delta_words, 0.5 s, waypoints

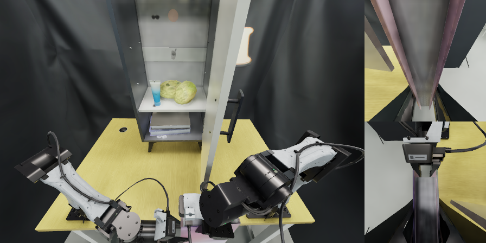R 49 464 131, -48 88 -2, -6 -1 100, 35. L 11 548 129, 97 22 4, 4 0 -100, 31. Camera 723, 0 61 79, 100 0 0

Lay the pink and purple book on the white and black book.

R tipaway 0 open 27 L left 2 down 8 away 2 tipaway 1 tipleft 1 close 31
